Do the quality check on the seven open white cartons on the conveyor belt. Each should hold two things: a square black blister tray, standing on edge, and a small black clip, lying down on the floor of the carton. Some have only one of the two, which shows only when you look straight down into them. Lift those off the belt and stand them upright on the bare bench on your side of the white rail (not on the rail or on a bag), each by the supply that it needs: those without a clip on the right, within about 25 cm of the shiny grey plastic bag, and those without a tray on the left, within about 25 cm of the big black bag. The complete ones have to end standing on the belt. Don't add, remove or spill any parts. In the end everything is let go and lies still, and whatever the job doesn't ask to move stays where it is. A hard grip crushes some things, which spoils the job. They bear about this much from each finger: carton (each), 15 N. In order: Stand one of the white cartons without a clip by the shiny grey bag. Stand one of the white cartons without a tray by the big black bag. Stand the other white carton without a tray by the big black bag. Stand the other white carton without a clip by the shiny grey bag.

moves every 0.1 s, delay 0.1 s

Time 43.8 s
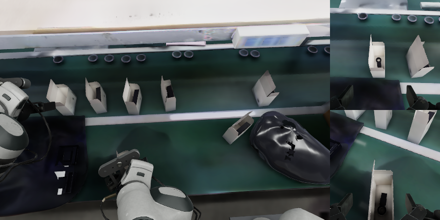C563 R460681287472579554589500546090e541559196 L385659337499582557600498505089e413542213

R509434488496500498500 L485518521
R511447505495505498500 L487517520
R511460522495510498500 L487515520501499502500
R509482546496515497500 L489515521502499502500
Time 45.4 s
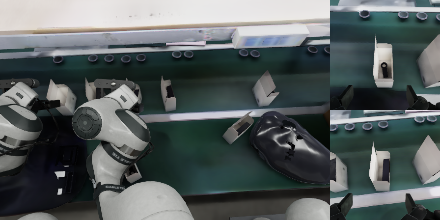C563 R460669343505582557600501491090e522571217 L379673347497581558600500505089e400547232

R497512517
R495503512
R495498509
R495495507
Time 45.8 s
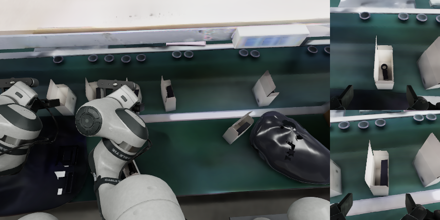C563 R460674347507581558599499489090e518576219 L379673348497581558600499505089e399548232

R496494506
R496494506
R497494506
R498495505
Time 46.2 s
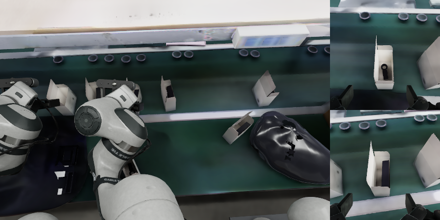C563 R460674347507581558599499489090e517576220 L379673348497581558600499505089e399548232

R499497503
hold
hold
hold
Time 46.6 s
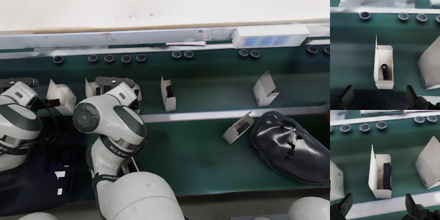C563 R459673348507581558599500489090e517577221 L379673348497581558600499505089e399548232

hold
hold
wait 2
R501505503 L499506503
R502510507 L499511507
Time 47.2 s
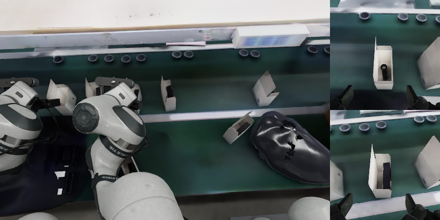C563 R459673348507581558599499488090e517577221 L379672348497581559600499505089e399548232

R503522515 L500523515
R503530522 L502531523
R501526521 L504527522
R499525523 L504528523
